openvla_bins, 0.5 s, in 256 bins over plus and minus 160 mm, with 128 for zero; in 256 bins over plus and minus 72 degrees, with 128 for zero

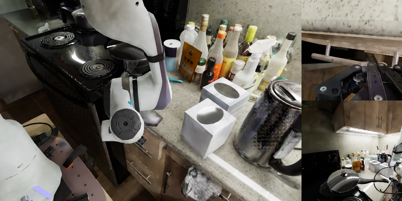R -75 132 744, -5 23 97, 76 64 -11, 0. Camera 534, 0 -73 -68

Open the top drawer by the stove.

91 154 100 122 124 132 0
